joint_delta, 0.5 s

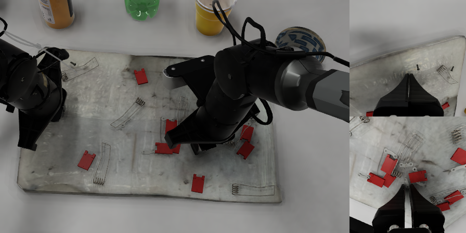R joints 32 116 -67 10 45 0, 294 -82 22, -3 15 -99, 43 -89 -15, 7. L joints -26 108 -57 4 26 -105, 341 142 27, 25 -12 -96, 94 -22 27, 0. Camera -3 4 710, 44 -6 -89, 0 -100 7

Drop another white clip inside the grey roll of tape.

R427468405452632451493 L503511511499500503500
